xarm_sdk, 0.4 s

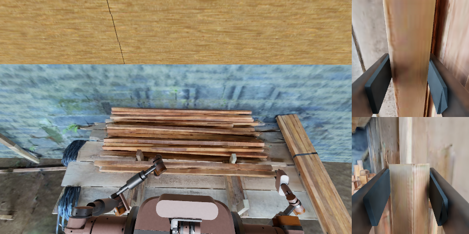R 443 -689 98, 74 -23 -64, -65 -1 -76, 35. L 423 174 106, 15 2 -99, 99 1 15, 33. Camera -53 18 1327, 63 4 -77, 5 -100 -1
right.set_servo_cartesian([442.6, -688.7, 97.8, -130.1, -8.8, -99.6])
right.set_gripper_position(383)
left.set_servo_cartesian([423.0, 174.1, 106.2, 171.3, -1.1, 90.6])
left.set_gripper_position(361)

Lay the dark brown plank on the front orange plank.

right.set_servo_cartesian([441.3, -689.6, 97.6, -130.1, -8.7, -99.8])
right.set_gripper_position(516)
left.set_servo_cartesian([420.0, 172.5, 105.8, 171.5, -1.3, 89.8])
left.set_gripper_position(524)
